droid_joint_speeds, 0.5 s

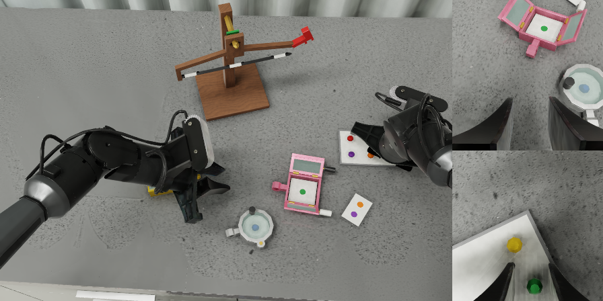R joints 11 99 -65 -19 45 53, 373 -254 18, 32 -16 -94, -46 -89 0, 24. L joints -23 85 -56 -52 47 86, 277 55 83, 18 -67 -72, -97 -26 0, 26. Camera -1 -5 715, 46 7 -88, 6 -100 -4

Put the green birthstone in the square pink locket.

[0.00, -0.01, 0.00, 0.00, 0.00, -0.01, 1.00, 0.00, 0.00, 0.00, 0.00, 0.00, 0.00, 0.73]
